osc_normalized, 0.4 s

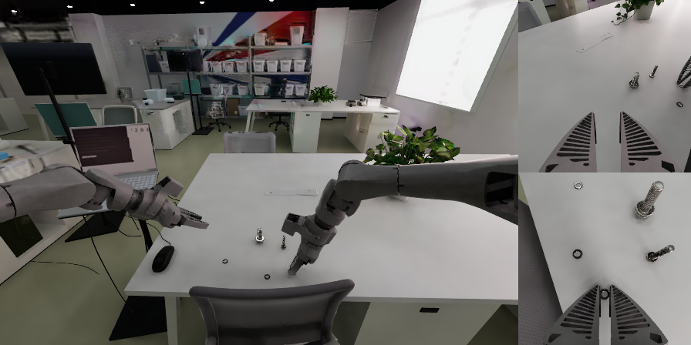R 525 -84 18, 13 26 -96, 90 -43 0, 16. L 622 235 139, 47 -53 -70, -75 -66 0, 42. Base. Camera 42 25 630, 89 0 -45, 0 -100 0

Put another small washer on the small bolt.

[-0.007, 0.013, 0.003, 0.000, -0.003, 0.006, 0.95, 0.000, 0.000, 0.000, 0.000, 0.000, 0.000, 0.27, 0.000, 0.000, 0.000]
